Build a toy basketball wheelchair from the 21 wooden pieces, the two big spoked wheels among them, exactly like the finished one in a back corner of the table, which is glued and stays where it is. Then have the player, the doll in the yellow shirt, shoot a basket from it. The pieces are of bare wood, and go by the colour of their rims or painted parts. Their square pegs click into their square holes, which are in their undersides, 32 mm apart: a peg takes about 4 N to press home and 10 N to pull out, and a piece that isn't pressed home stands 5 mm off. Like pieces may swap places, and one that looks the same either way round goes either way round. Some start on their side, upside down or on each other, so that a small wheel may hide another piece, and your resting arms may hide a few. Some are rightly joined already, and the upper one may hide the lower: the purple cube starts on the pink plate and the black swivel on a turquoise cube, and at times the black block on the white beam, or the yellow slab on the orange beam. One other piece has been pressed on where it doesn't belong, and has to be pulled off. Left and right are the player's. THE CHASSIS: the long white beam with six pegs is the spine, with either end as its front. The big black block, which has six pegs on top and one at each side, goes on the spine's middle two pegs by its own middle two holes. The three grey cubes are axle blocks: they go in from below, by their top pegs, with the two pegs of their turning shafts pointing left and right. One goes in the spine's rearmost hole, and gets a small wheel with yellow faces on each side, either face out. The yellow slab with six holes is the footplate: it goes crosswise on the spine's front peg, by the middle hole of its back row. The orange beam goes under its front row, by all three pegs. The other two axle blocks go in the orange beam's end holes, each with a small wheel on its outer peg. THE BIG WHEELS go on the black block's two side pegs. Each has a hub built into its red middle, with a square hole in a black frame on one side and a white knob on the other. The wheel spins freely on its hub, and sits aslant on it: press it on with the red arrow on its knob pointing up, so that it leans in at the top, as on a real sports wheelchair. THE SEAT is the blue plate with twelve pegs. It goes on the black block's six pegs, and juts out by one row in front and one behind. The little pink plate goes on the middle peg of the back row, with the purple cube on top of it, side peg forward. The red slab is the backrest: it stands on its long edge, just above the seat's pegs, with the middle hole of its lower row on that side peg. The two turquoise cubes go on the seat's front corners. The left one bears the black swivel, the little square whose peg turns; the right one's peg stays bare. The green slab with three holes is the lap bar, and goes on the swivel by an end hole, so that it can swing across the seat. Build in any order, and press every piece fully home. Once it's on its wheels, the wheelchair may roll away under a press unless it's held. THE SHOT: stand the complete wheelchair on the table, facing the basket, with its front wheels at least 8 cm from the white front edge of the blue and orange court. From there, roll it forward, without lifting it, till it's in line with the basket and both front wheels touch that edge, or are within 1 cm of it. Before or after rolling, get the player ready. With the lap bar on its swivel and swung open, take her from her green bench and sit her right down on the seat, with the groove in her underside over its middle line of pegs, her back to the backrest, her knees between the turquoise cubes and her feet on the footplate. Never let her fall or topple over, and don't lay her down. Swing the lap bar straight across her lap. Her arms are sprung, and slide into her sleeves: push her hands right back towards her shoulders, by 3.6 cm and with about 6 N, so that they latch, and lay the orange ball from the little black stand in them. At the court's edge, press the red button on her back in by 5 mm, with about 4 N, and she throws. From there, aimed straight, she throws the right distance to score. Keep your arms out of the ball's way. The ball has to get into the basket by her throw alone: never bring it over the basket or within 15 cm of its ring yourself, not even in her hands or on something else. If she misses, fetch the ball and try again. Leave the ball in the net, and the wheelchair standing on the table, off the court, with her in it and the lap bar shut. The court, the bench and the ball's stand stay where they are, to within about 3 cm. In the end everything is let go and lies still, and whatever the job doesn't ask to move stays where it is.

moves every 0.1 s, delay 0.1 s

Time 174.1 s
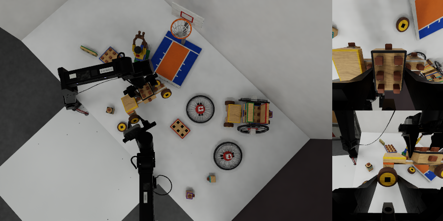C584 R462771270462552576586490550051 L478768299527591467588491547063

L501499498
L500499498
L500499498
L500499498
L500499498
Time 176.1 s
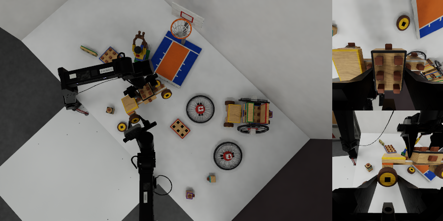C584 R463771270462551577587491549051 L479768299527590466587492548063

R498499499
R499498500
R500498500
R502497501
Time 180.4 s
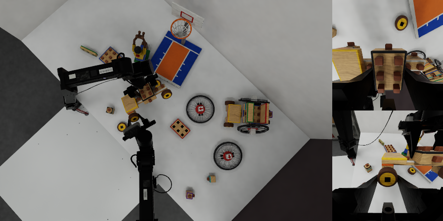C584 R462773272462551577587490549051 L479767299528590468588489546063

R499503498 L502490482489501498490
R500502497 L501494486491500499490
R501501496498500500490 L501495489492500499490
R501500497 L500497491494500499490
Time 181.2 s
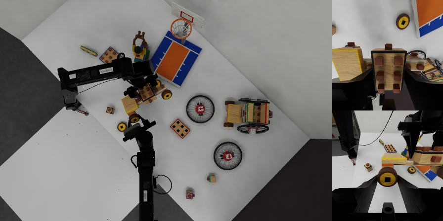C584 R462772270462552577587491549051 L479767298528590465587491548063

L498503504
L498503505
L498502505
L498502505
L498503505
L498503505
L498502505
L498503505
L499502504
L499502504
L499502504
L499502504
L499502503
L499502503
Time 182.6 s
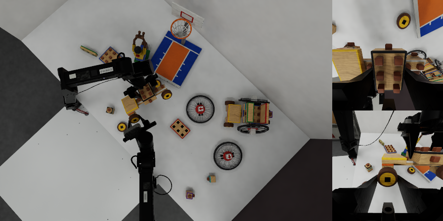C584 R463772270462552577587491549051 L479767298528589465587492548063

L499502503
L499501503
L499501503
R500500500500500500514 L499501503
R500500500500500500514 L499501503
R500500500500500500511 L499500503
L503495489494500499490
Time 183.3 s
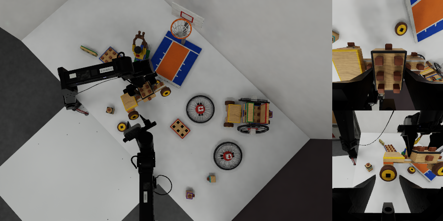C584 R463771270462552577587491549063 L478769302526592472588490547063

L504494485493500498490
L503495489494500498490
L503497495497499499490
R503495495 L501499498
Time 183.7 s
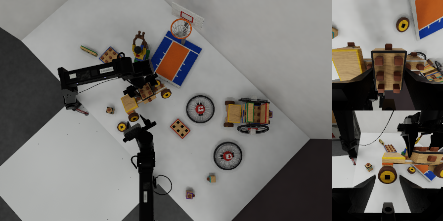C584 R463772270462552577587491549064 L478768299527591467588491547063

R506492489
R514489484498502500500
R520488482496504501500
R538495494491514503500
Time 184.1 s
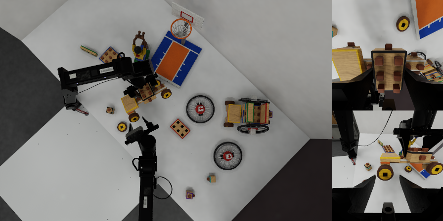C584 R469767266466552578589490545064 L478768299527590467587491548063

R553502507486523505500
R566508512483529506491
R571509510483532507491
R573511503484532508488
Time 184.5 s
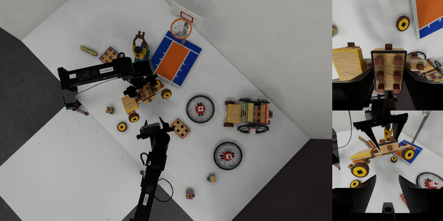C584 R489767269486563577598500518058 L478768299527590467587491548063

R573512497485532508493
R572513489485531508490
R570513485486531508493
R568514478487531508495
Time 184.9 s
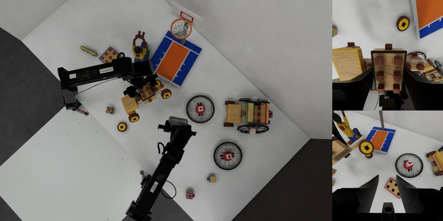C584 R522771268513578562595508470043 L478768299527590467587491548063

R567515473488531509500
R564515466489531509500
R562516462489531509500
R557517457489530509500
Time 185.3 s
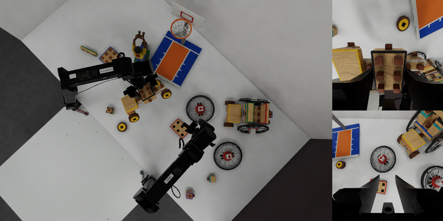C584 R545775259524586545577511438041 L478768299527590467587491548063

R554518453489530509500
R549518447490529509500
R546518444490529508500
R540519443491527508500
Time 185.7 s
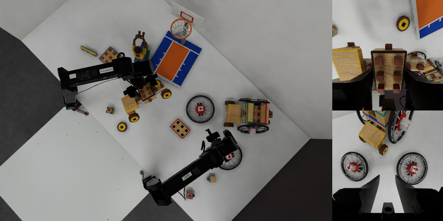C584 R567781241529593523547507412041 L478768299527590467587491548063

R534520444492526508500
R521519461494518506500
R511517478496510504500
R502510493499504503500
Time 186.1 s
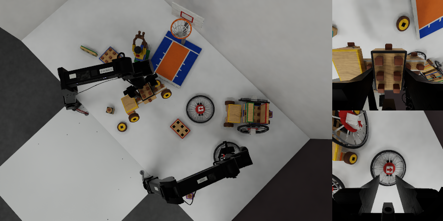C584 R580788223526596506520501402041 L478768299527590467587491548063

R500505497
R500502499
R499502499
R499503500
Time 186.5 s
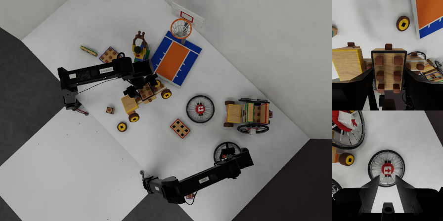C584 R580788222525597506519501402041 L478768299527590467587491548063

R499503499
R498503499
R498501500
R499501500
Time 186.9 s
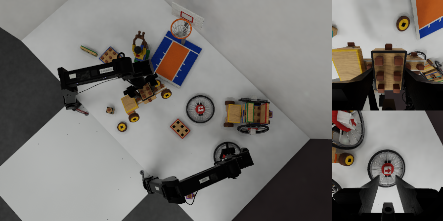C584 R580789222525597506518501402041 L478768299527590467587491548063

hold
hold
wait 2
R503515500
R507529500
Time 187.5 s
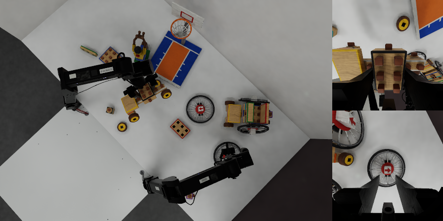C584 R580790222524597505518501402041 L478768299527590467587491548063

R508530501
R508520501
R506511502
R504510502
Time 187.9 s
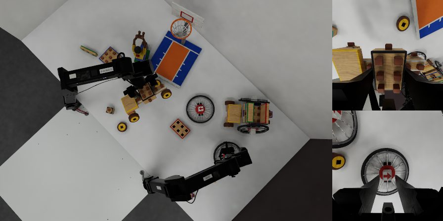C584 R582800222524597505517501402041 L478768299527590467587491548063

R503506501
R502503500
hold
hold
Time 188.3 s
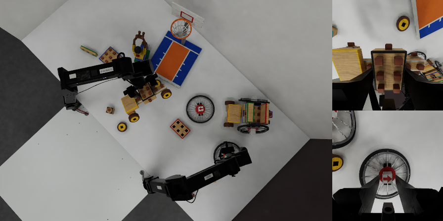C584 R583801222524597505517501402041 L478768299527590467587491548063

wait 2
R500500500499499500460
R500500500499499500460
R500500500500499500476
R500500499500500500477
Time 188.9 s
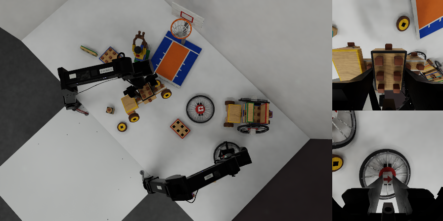C584 R583801222524597505518501402024 L478768299527590467587491548063

R500500500500500500477
R500500500500500500477
R499492501500499500490
R499485502
R490473516500486498490
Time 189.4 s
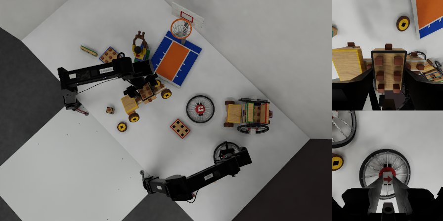C584 R583799222524597505518501402024 L478768299527590467587491548063

R480466530501475496490
R467462545502461493490
R459464550502454491490
R452467548501450489490
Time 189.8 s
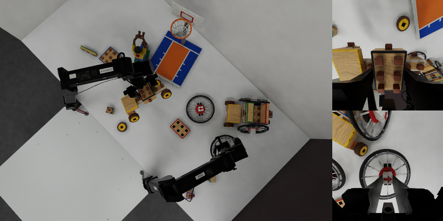C584 R572786236526595517558499419024 L478768299527590467587491548063

R449469545502449488490
R447469540503449487490
R445469538503450486490
R442470532504450484490
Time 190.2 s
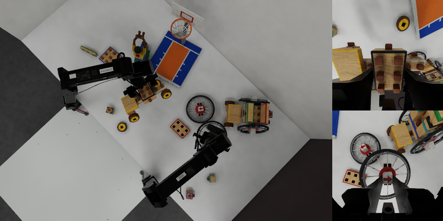C584 R552775252523590536595487471024 L478768299527590467587491548063

R440471528505450483490
R440472522506451482490
R438473519507452482490
R437474513508452480490
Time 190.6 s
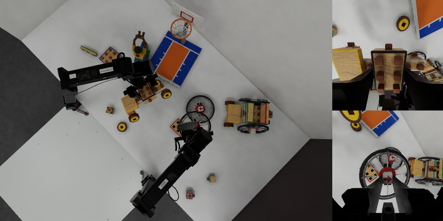C584 R529765260514583553589466530024 L478768299527590467587491548063

R437475509510453480490
R438476503511453479490 L501500493499504499490
R438477499513454479490 L502500487499507498490
R438479494514455478490 L504501470497516496490
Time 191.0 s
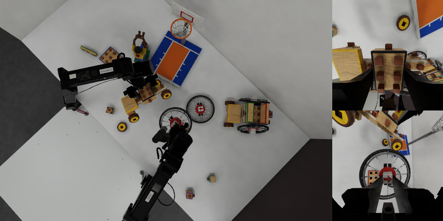C584 R505757262498574567546441567024 L479768297527590465589491545063

R439480490516455478490 L505503458496522494490
R444483488516458479490 L503504455495523493490
R449486487517462480490 L502503460495521493490
R466492494512475487490 L501501477497514496490
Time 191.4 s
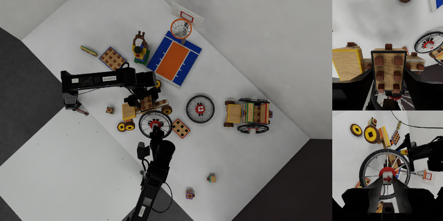C584 R484752257479564574490424564024 L479769281522586454597486520063

R482497502508486493490 L501500489499508498490
R493499504504494498490 L501501497
R496497501503497500490
R496496500
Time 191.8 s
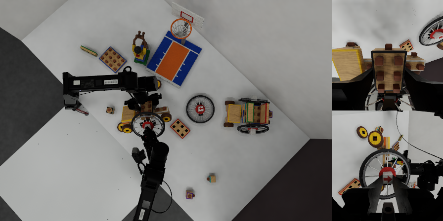C584 R481752258475562574478422558024 L480769278521585451598484514063

R496496500
R496496499
R496496499
R497497499
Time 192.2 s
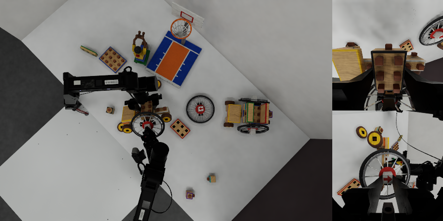C584 R480751258474561575478421557024 L480769278521585451598484514063

R499498500
hold
hold
hold
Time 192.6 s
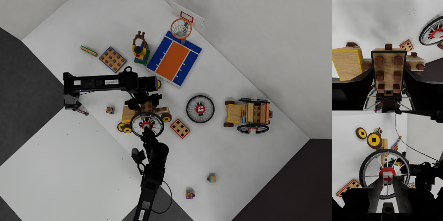C584 R480751258473560575478420556024 L480769278521585451598484514063

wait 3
R500502503
R499505506501501501490
R499505506
R501503504
R502502502
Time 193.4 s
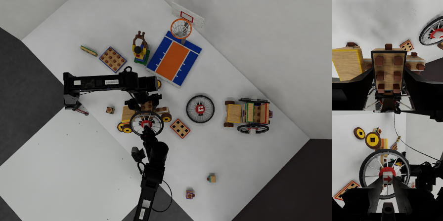C584 R479752259472559576479419555024 L480769278520585451598484514063

R501503502
R501503502
R501503502
R502504502
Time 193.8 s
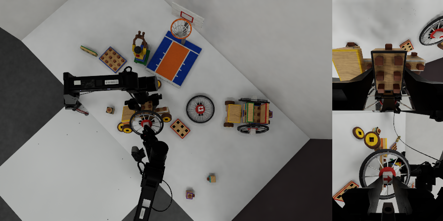C584 R479752260472559576479419555024 L480769278520585451598484514063

R502504502
R502504502
R502503502
R501504503
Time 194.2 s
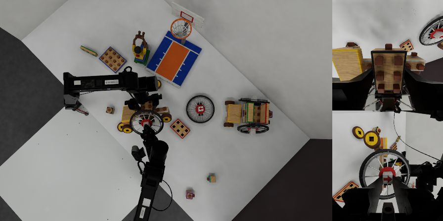C584 R479752260472559576479419555024 L480769278520585451598484514063

R501504503
R502503503
R502502502
R501502501
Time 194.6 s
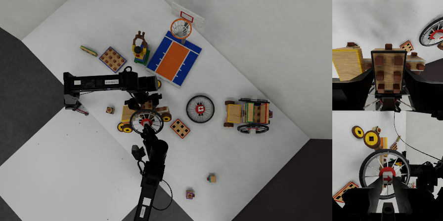C584 R479753261472559576479419555024 L480769279520585452598485514063

R501502501 L500498498
R502502501 L500499498
R502502501 L500499498
R501502501
R501502500
hold
L500499498
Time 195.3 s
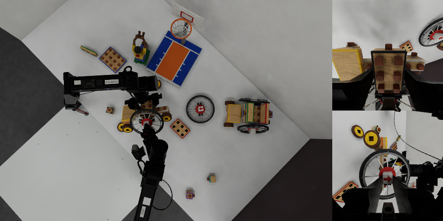C584 R479753261473559576479419555024 L480769279521585452598484514063

L500499498
R500497496 L499500502
R501496494 L499500502
R500497495 L499500502
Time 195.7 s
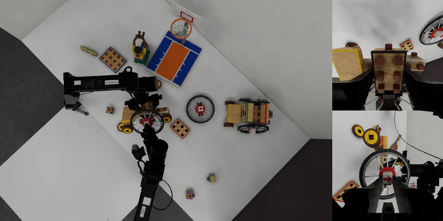C584 R480753261473559576479419556024 L480769277520584450598484513063

R500498497 L499501504
R500500499 L499501504
R500501500 L500501504
R501501500 L500502503
R503502499 L500501503
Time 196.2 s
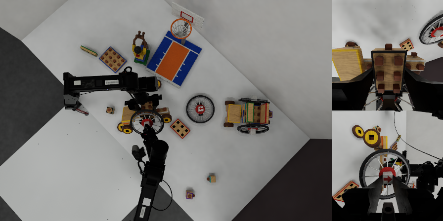C584 R480753261473559576479419555024 L480769278521584451598484513063

R501502498
R498503498
R498501499
R498500499
